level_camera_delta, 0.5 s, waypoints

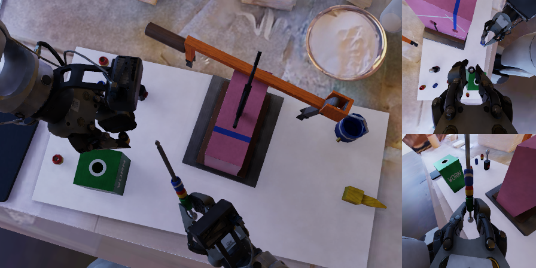R -23 792 38, -68 31 67, 73 19 65, 17. L -117 684 131, 61 76 -23, -7 -24 -97, 15. Camera 864, 0 98 20, 100 0 0

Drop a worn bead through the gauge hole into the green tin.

R499499499500500500483 L448542464528511502485
